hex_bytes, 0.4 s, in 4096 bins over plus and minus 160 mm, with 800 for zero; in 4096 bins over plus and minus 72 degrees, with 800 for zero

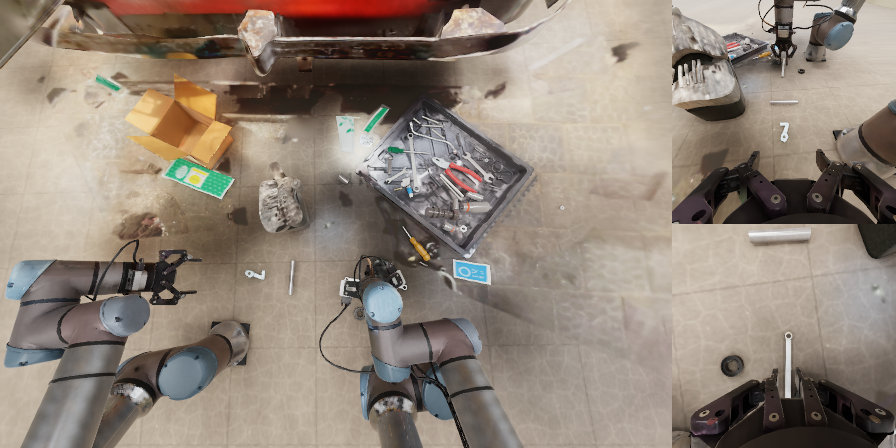R 80 771 -89, 0 100 0, 13 0 99, 29. L -438 663 -53, 58 81 -4, -7 0 -100, 88. Camera 819, -3 99 16, 100 3 0

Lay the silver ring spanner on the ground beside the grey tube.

80E81183E800800800A94800800800800800800009
